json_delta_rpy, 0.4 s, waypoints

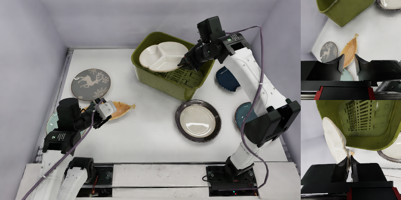R 392 -92 274, 52 30 -80, -54 -62 -58, 7. L 230 224 172, 67 -57 -48, -74 -56 -37, 36. Camera -108 43 854, 49 0 -87, -1 -100 0

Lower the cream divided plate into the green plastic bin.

{"right": {"position": {"x": 64.2, "y": -9.5, "z": 24.1}, "rotation": {"roll": 4.7, "pitch": -5.5, "yaw": -5.6}, "grip": 0.00}, "left": {"position": {"x": 3.5, "y": 10.7, "z": -50.9}, "rotation": {"roll": 17.2, "pitch": 1.8, "yaw": -6.9}, "grip": 0.33}}
